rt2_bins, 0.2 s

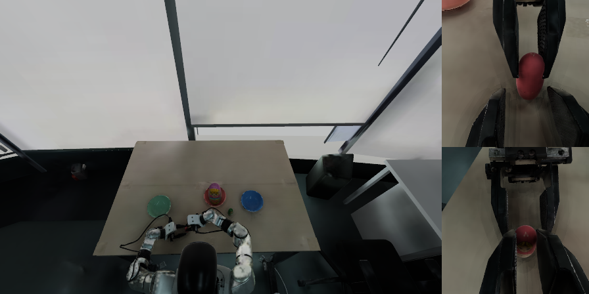R 256 116 37, -22 82 -54, 97 25 -1, 17. L 252 134 18, 25 -89 -37, -96 -28 1, 36. Camera -46 -45 1077, 65 -2 -76, -1 -100 2

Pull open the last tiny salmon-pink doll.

0 128 128 128 128 128 128 248 129 126 127 128 128 128 146
